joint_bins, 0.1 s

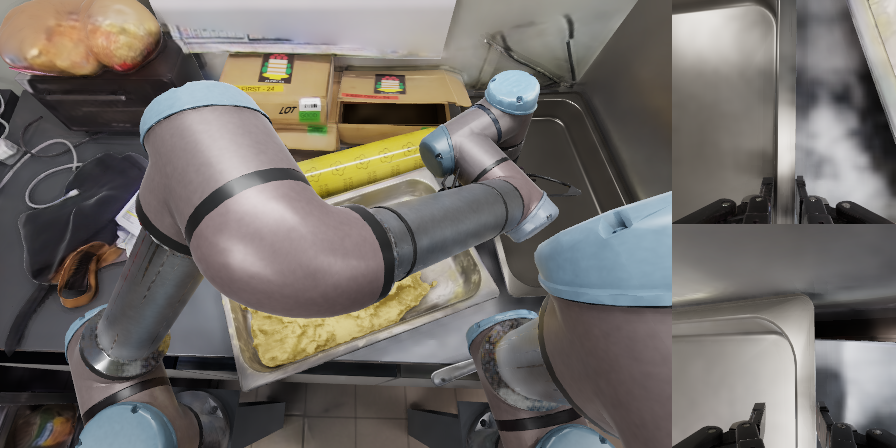R joints 14 -102 149 -144 -68 193, 303 -535 83, 39 -2 -92, -92 -6 -39, 44. L joints 33 -47 76 -127 -98 -61, 500 -304 61, -3 -21 -98, -7 98 -20, 20. Camera 81 2 769, 43 4 -90, 4 -100 -3

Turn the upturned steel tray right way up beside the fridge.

128 127 128 130 128 128 128 128 128 128 128 128 128 0
